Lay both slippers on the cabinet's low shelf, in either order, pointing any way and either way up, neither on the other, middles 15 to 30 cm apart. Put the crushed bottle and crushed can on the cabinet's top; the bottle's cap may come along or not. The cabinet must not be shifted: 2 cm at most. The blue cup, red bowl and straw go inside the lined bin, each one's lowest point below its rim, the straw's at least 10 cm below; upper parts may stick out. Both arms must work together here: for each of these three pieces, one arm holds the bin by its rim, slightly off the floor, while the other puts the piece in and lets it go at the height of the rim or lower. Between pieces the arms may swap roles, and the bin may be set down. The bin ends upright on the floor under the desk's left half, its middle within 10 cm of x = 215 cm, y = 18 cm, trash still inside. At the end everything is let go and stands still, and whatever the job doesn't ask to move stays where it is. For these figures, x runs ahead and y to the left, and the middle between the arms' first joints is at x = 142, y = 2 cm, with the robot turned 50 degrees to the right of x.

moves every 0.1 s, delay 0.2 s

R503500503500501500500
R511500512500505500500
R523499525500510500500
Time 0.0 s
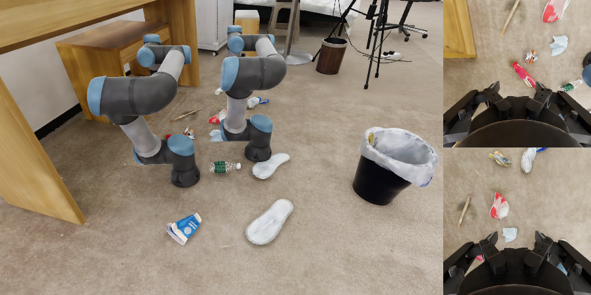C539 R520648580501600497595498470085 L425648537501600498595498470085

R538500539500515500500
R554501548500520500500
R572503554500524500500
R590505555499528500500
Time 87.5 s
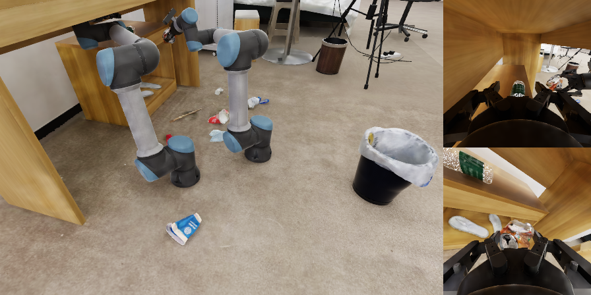C539 R424593634446547570548450572073 L360563607526525593596500473085

hold
hold
R497499503
R490493512500501503490
R478485524500502507490
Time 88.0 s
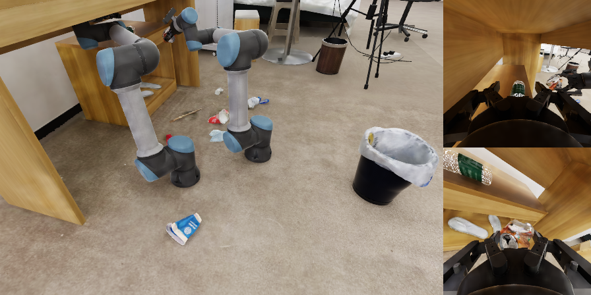C539 R423592635445547569549450572073 L360563607526525593596500473085

R467479535499503512490
R458475543498503515490
R452474548497503518490
R448475550497503519490
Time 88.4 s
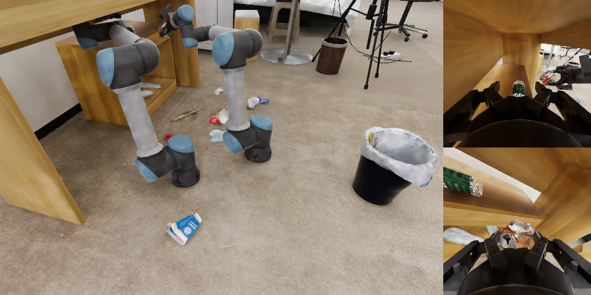C539 R411584648441540571558460571073 L360563607526525593596500473085

R446480549497503520490
R447485546497502521490
R450490541496501521490
R455494535496501519490
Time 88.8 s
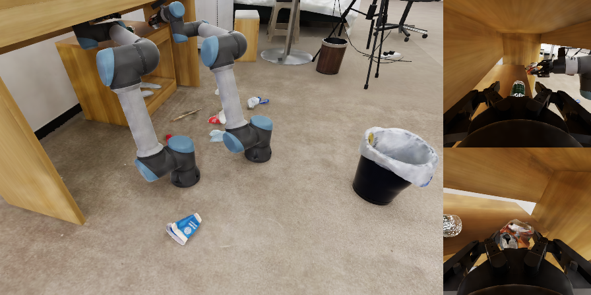C539 R394577663436528572568476570073 L360563607526525593596500473085

R461499529496500517490
R468501522497500514490
R477503515498499511490
R485503508499500506490
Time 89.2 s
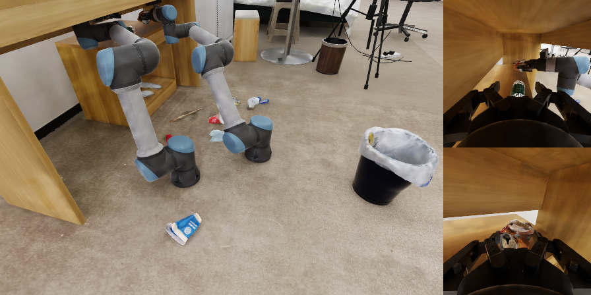C539 R380576675432517571571495570073 L360563607526525593596500473085

R493503503
R497502500
R499502500
R499502500
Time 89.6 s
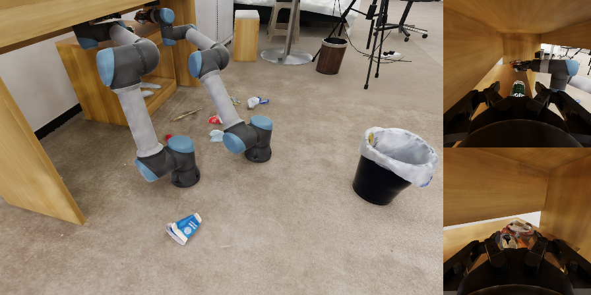C539 R377576677431514571572500570073 L360563607526525593596500473085

R499502500
R499502500
R499502500
R499502500
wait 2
R499508500498500499490
R499522500495500496490
R500527500494500495490
R501515499497500497490
R501503499
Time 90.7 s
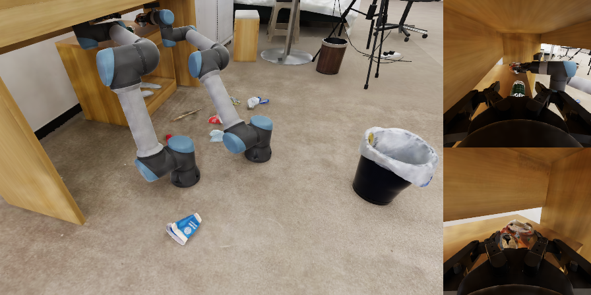C539 R376583677431520570571500570072 L360563607526525593596500473085

R502507499
R502505498
R502505500
R503505499
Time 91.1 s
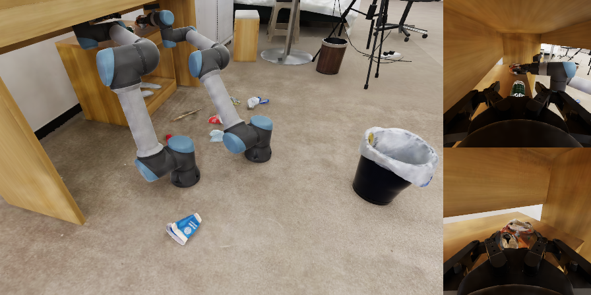C539 R375582677431519570571500570072 L360563607526525593596500473085

R501503501
R501502501
R501502501
R501502501
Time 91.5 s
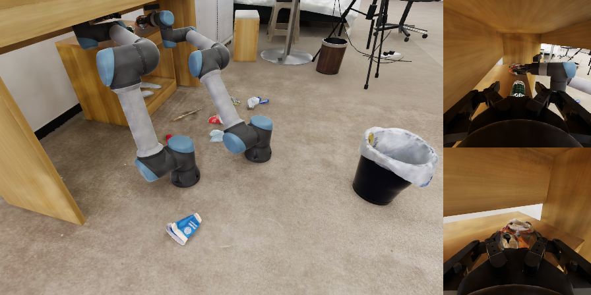C539 R376583676431520570571500570071 L360563607526525593596500473085

R501502501499500499514
R501502501499500499514
R501502501499500499514
R501501501500500499509
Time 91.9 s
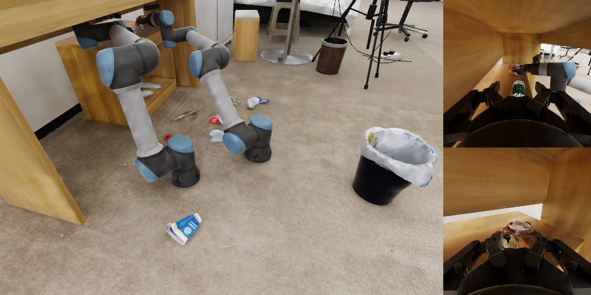C539 R376583676431520570571500570076 L360563607526525593596500473085

R501500501
hold
R502499501
R502499501
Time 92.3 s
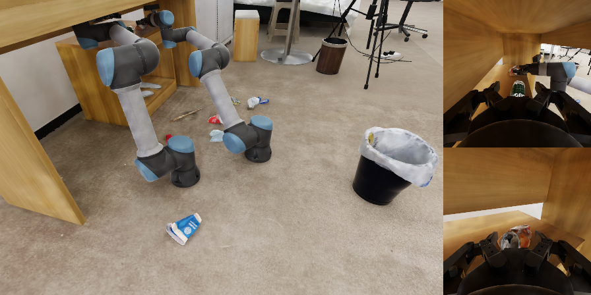C539 R376584676431521569571500570085 L360563607526525593596500473085

R501499501
R502497501
R502497501
R509484494504500504500
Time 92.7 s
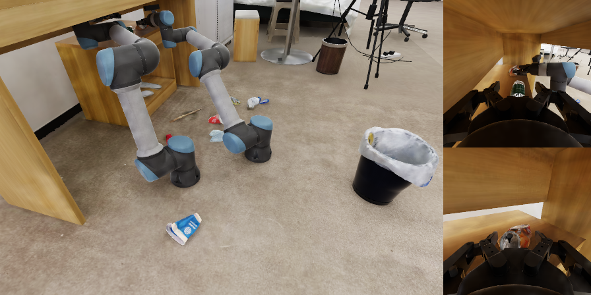C539 R376584677431521569571500570085 L360563607526525593596500473085

R516471486507500508500
R521461481510500510500
R522459480510501510500
R515471488507501506500
R509484494504501503500
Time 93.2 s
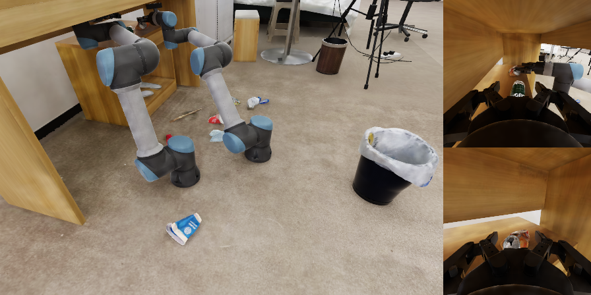C539 R382574670430506571571500570085 L360563607526525593596500473085

R504493500
R504494500
R503494500
R503494500
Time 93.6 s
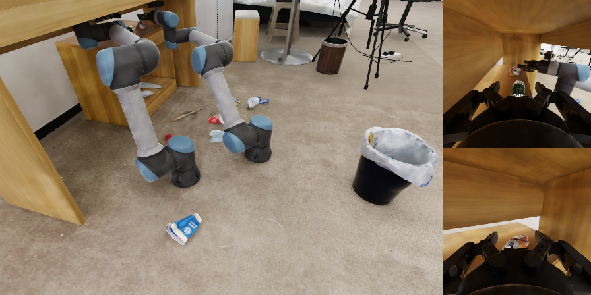C539 R382572670430504571571500570085 L360563607526525593596500473085

R503494500
R503494500
R503494500
R503495500
R502496500
R502497500
R502497500
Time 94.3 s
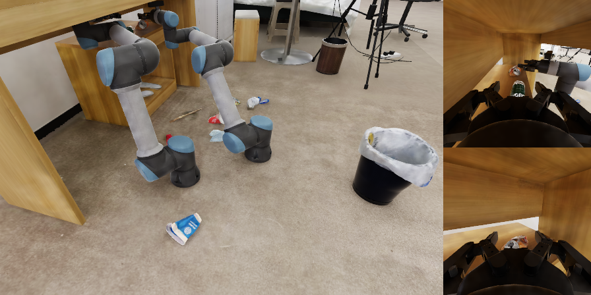C539 R383571670430504571571500570085 L360563607526525593596500473085

R501498500
R501498499
R501498499
R501498499
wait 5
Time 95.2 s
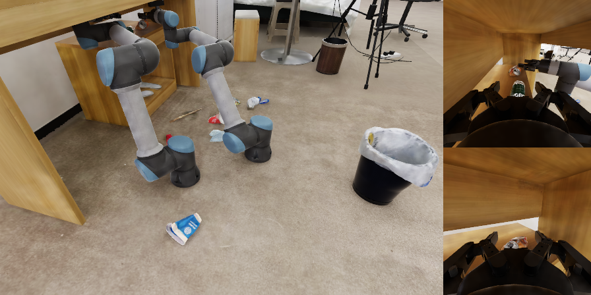C539 R383571669430503571571500570085 L360563607526525593596500473085

hold
R501500498
R502502492498500499500
R505504483497500498500
R508507473496501496500
R511510463496502495500
R515514454494502494500
R520518445494502494500
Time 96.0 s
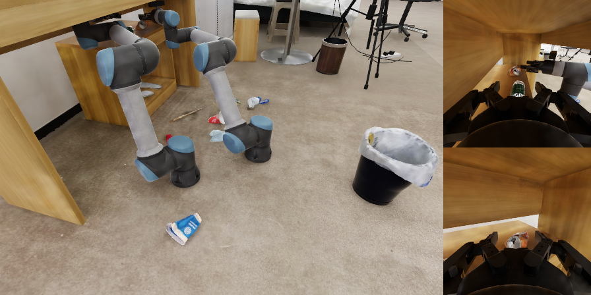C539 R386573662431509572572499569085 L360563607526525593596500473085

R525523439493502493500
R531529433494502492500
R536535429493502491500
R541540427494502490500
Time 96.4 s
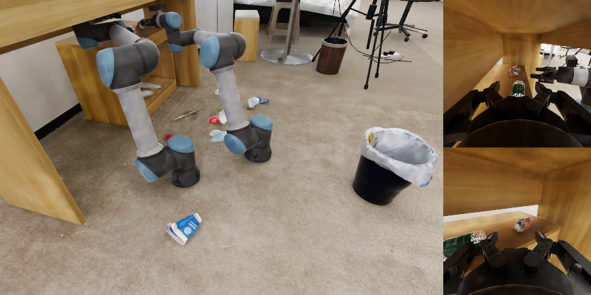C539 R396581641435521573574499567085 L360563607526525593596500473085

R543543427494502490500
R546546429494501490500
R545547433495501491500
R544546438495501492500
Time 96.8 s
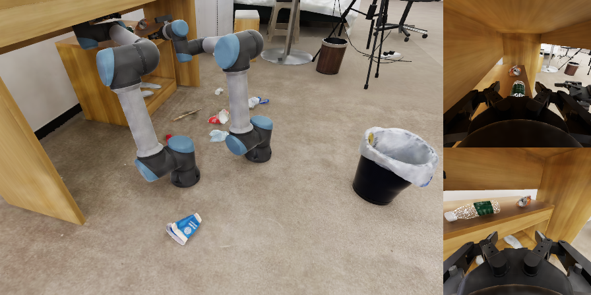C539 R412596615440534572576494565085 L360563607526525593596500473085

R540542446496501493500
R534537456497501494500
R526529467498500495500
R515519479499500496500
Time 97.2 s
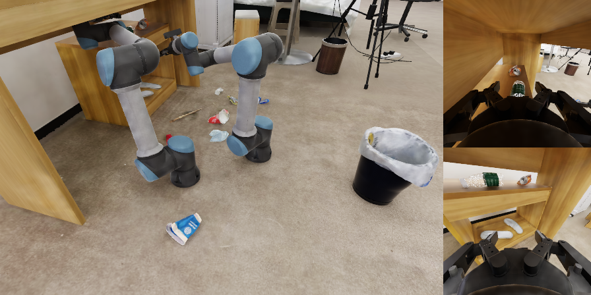C539 R428611595445543571576490564085 L360563607526525593596500473085

R506509491
R500504497
R499502499
R499502499
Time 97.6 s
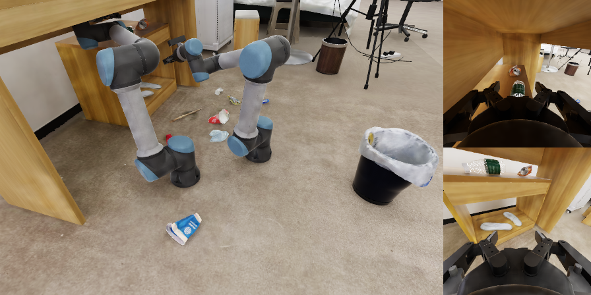C539 R432615590446545571576488564085 L360563607526525593596500473085

R499502500
R499502500
R499502500
R499502500
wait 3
R497503494499499500500
R490507476496497499500
R482514450492494496500
R477520423489490493500
R479525400488487490500
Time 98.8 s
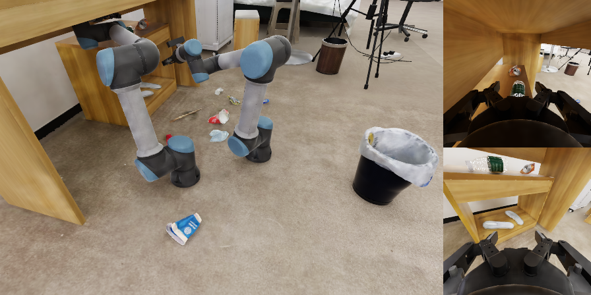C539 R429618583445550567573490567085 L360563607526525593596500473085

R486528382487485488500
R499530369487484485500
R515531364488484483500
R533530366491484482500
